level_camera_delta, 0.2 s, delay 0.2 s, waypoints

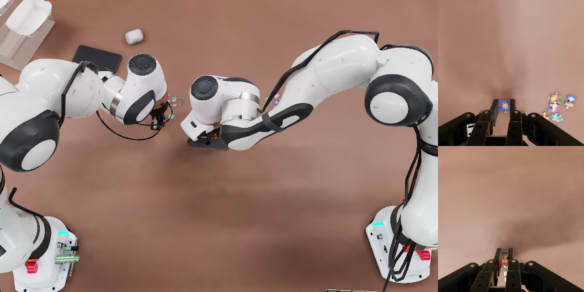R -8 1281 501, 7 100 -1, -99 7 8, 14. L -187 1275 555, 0 100 0, 7 0 100, 17. Camera 1302, 0 94 34, 100 0 0

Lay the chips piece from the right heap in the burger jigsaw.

R499502500500499499499 L500501499500500500499
